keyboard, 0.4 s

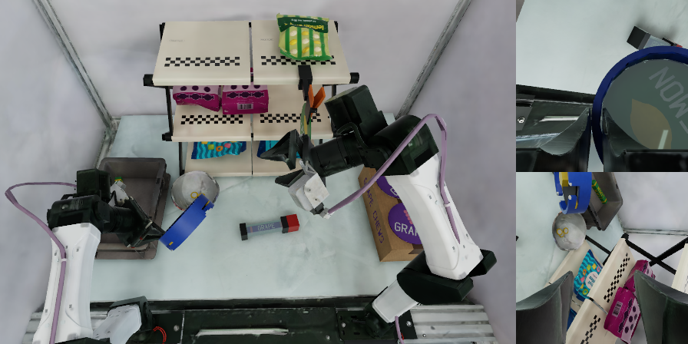R 36 505 350, -86 51 -7, -49 -78 38, 60. L -236 729 312, 36 86 36, 68 -50 53, 9. Camera 925, 1 83 56, 100 -1 0

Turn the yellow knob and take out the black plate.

L> d6 r9 s9 k3 q10 l12 x9
